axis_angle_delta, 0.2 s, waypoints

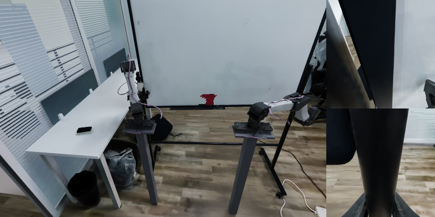R 425 -801 8, 98 2 -19, 3 -100 0, 24. L 387 416 208, 94 -18 -29, -21 -98 -5, 90. Camera -855 -7 833, 83 18 -53, 16 -98 -9

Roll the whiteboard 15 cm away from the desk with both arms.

right position: -1.7 -3.0 -0.3; rotation: 0.09 0.24 -0.97 6.1; gripper: 0.0
left position: -0.5 -3.4 0.4; rotation: -0.23 -0.07 -0.97 6.6
